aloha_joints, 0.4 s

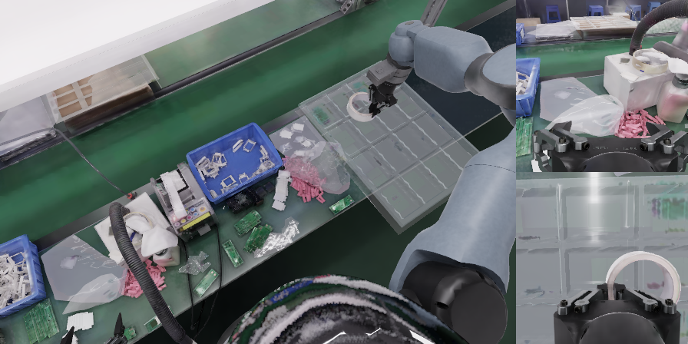R joints -126 -28 53 58 28 19 -58, 444 -630 58, -1 -1 -100, 100 0 -1, 9. L joints 108 -81 -73 -136 -14 34 45, 304 319 116, 80 -24 -56, -27 -96 2, 103. Camera 98 17 918, 38 -23 -90, -52 -86 0
[1.888, -1.419, -1.275, -2.382, -0.250, 0.597, 0.789, 1.00, -2.194, -0.497, 0.926, 1.006, 0.485, 0.332, -1.007, 0.09]

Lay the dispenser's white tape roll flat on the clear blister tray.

[1.888, -1.419, -1.275, -2.382, -0.250, 0.597, 0.789, 1.00, -2.213, -0.500, 0.930, 0.998, 0.490, 0.338, -0.996, 0.00]
